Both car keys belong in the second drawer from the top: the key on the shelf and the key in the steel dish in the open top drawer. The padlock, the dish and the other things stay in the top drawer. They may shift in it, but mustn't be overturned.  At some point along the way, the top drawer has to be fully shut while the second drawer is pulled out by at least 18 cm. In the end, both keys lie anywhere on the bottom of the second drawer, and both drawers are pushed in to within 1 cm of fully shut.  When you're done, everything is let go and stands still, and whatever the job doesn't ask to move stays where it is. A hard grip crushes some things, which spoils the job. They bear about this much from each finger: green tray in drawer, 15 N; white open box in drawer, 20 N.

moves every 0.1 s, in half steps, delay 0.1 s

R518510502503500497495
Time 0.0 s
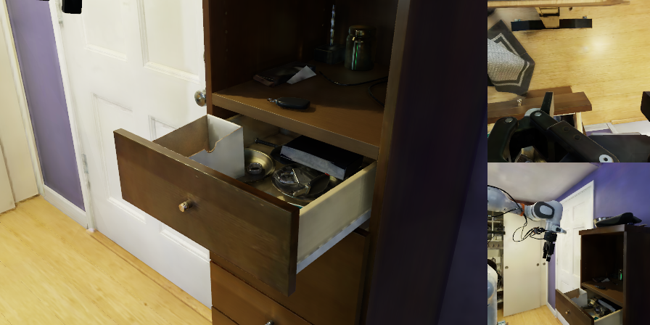C525 R439524415484598493433494574086e374465330

R537520503506500495495
R561534507509500490486
R580546504510498488489
R592550502509498486492
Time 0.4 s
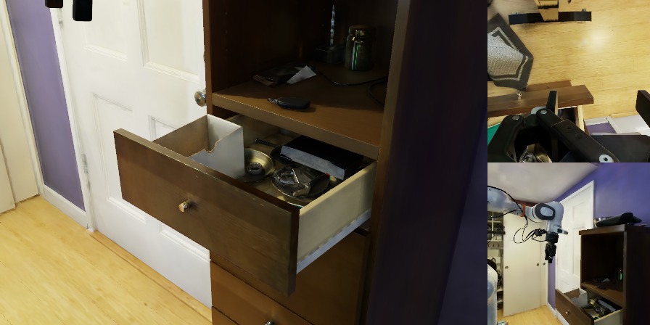C525 R444527417486599497433493574074e374464330

R594552500509498486489
R594552502511496487489
R592550502511496485491
R592550502511496485491
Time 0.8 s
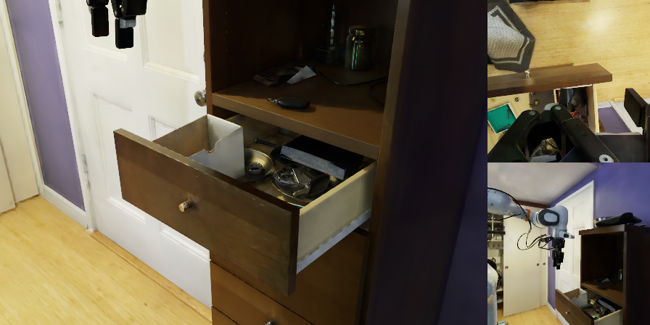C525 R457535418493600503433493574059e377463332

R592550502509496484491
R592548502509496484494
R592550502509496484494
R592550500509496484494
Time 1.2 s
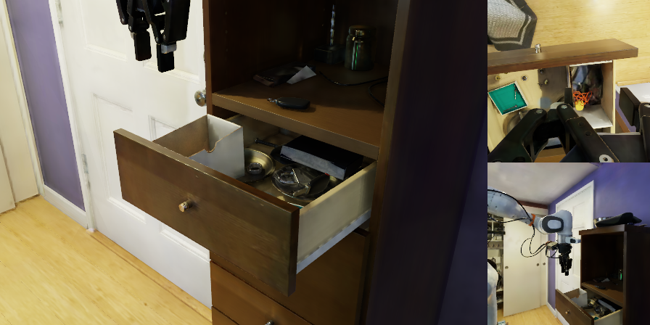C525 R470542419500600509432493573050e380462335

R592550500509496484494
R593550498510496482500
R595548498508498482500
R593548498508498482500
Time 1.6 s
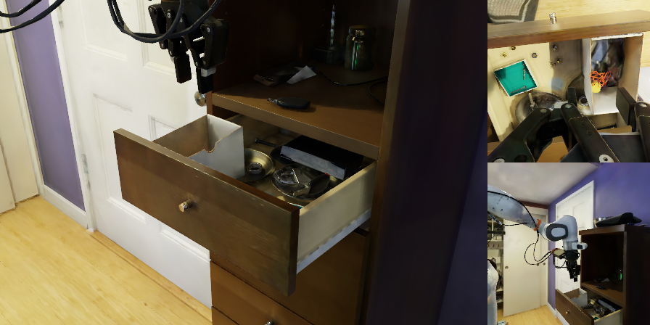C525 R483549420507599516431494572044e385460339

R593548498508496482500
R593550498508496482500
R594550496510496482500
R593552498510496482500
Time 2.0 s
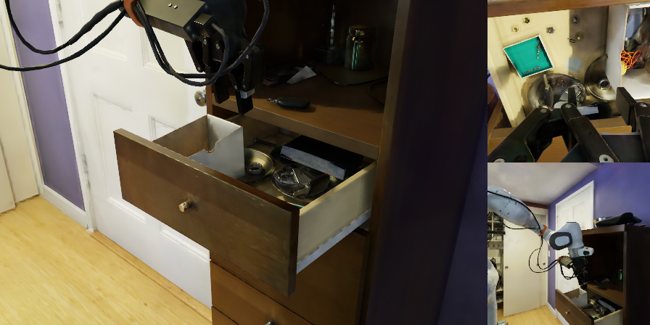C525 R496557421516597521431496572044e392459344

R592552502512496483500
R589550505511498485500
R582556511511498487500
R574558517508496488500
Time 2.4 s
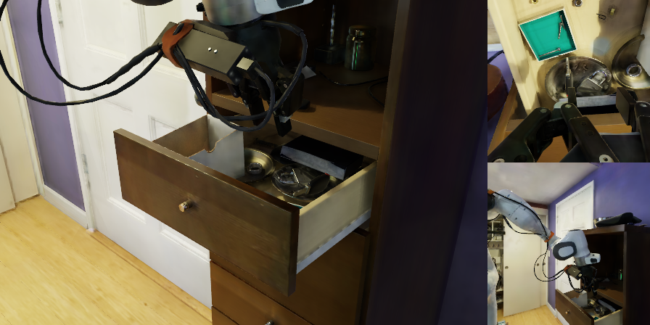C525 R511566420525593526430499572044e401458350

R565554520507496490500
R551538518505496491500
R542530520502498492500
R534526519
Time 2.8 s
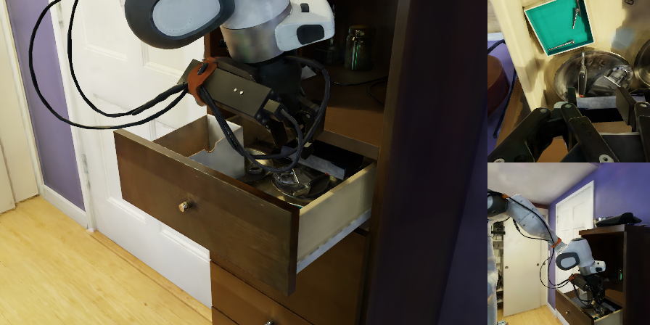C525 R517573421528591529430499571044e408459356

R529522520
R526520519
R524518516
R523514514
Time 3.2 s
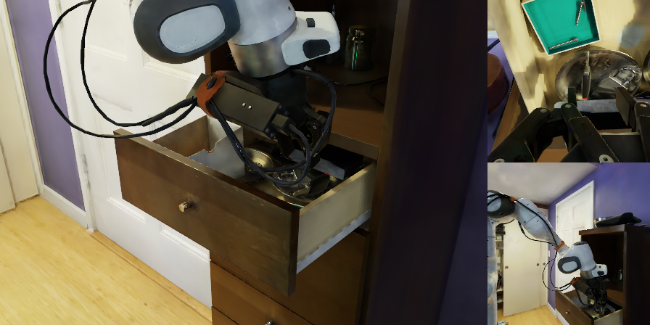C525 R519577423529591529430500571044e412460360

R523514514
R521512513
R521512513
R519508512
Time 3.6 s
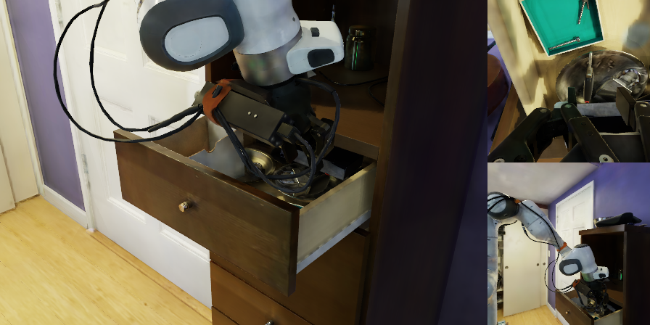C525 R521580423529591529430500571044e415461363

R516502509
R514498509
R512494508
R510494507
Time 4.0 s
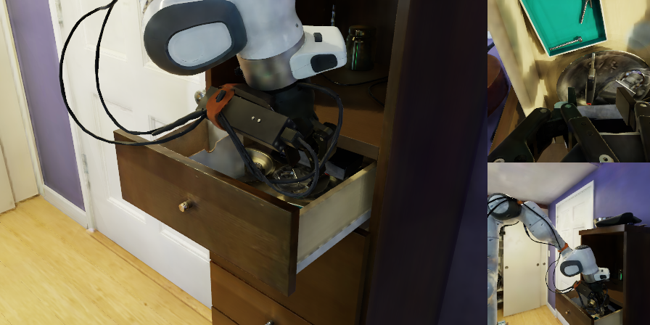C525 R522582424529591529430500571044e416461365

R510494507
R508496507
R507498504
R504500501
